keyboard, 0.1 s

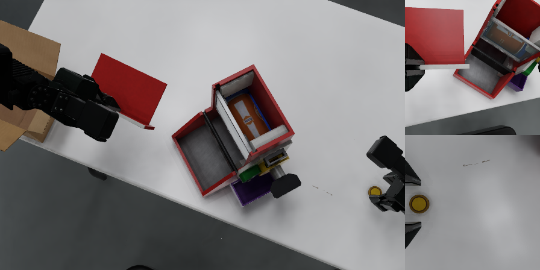R 384 1022 147, -16 98 14, 63 0 77, 48. L -168 827 264, 47 88 8, -42 30 -85, 6. Camera 1075, 0 97 25, 100 0 0

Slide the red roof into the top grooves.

R> x1 L> d9 r4 s13 k1 e3 x6
